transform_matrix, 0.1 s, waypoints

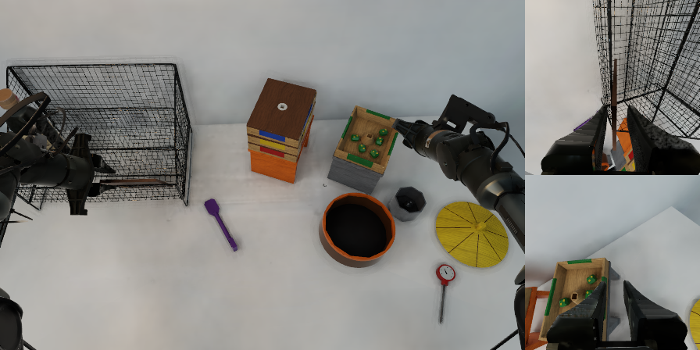R 459 -329 176, 68 -11 -73, -42 -87 -27, 22. L 391 300 171, 35 -28 -89, 93 -4 38, 23. Camera 25 15 792, 50 -3 -87, -5 -100 0
right matrix: 0.600 -0.422 0.680 0.459 -0.488 -0.866 -0.106 -0.329 0.634 -0.268 -0.726 0.176; gripper: 0.022
left matrix: 0.146 0.926 0.349 0.391 0.958 -0.044 -0.284 0.300 -0.248 0.375 -0.893 0.171; gripper: 0.023

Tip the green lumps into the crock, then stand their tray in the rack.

right matrix: 0.544 -0.434 0.718 0.477 -0.537 -0.838 -0.099 -0.314 0.645 -0.332 -0.689 0.166; gripper: 0.021
left matrix: 0.150 0.924 0.352 0.391 0.959 -0.050 -0.279 0.300 -0.240 0.380 -0.893 0.171
